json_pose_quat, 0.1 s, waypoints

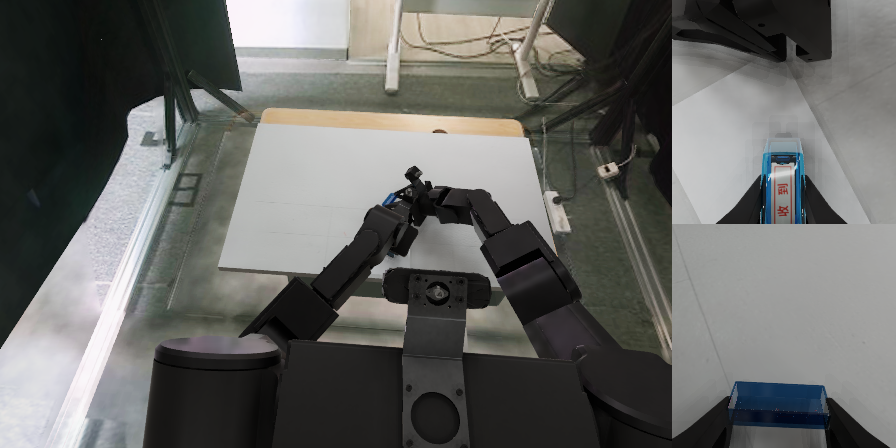R 609 -24 20, 41 77 -48, 88 -47 -1, 48. L 470 -24 48, 38 -23 -89, -49 -87 1, 18. Camera -94 75 886, 58 4 -81, 7 -100 0
{"right": {"position": [0.609, -0.024, 0.020], "rotation": [0.266, -0.741, -0.438, -0.433], "gripper": 0.048}, "left": {"position": [0.470, -0.024, 0.048], "rotation": [0.065, 0.942, -0.246, 0.220], "gripper": 0.018}}

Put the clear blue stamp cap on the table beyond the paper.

{"right": {"position": [0.609, -0.025, 0.015], "rotation": [0.261, -0.741, -0.440, -0.435], "gripper": 0.005}, "left": {"position": [0.477, -0.015, 0.044], "rotation": [0.060, 0.942, -0.236, 0.230], "gripper": 0.000}}
